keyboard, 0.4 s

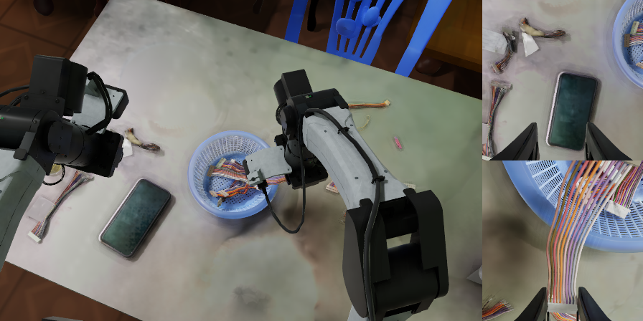R 104 784 329, 0 100 2, -30 -2 95, 22. L -220 656 315, 11 93 34, 95 0 -30, 34. Camera 872, 0 91 42, 100 0 0

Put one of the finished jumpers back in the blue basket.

R> a2 f2 w1 e1 l1 x7
